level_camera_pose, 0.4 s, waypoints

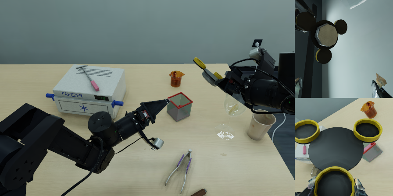R 204 333 437, -46 43 78, 77 63 10, 42. L 43 406 445, 84 -25 48, -12 78 62, 81. Camera 605, 0 65 76, 100 0 0
R551583359454543578577563510042 L511602361584475548488578562081

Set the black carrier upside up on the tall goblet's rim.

R569581362490549586599516502000 L499611359573491568505600508082
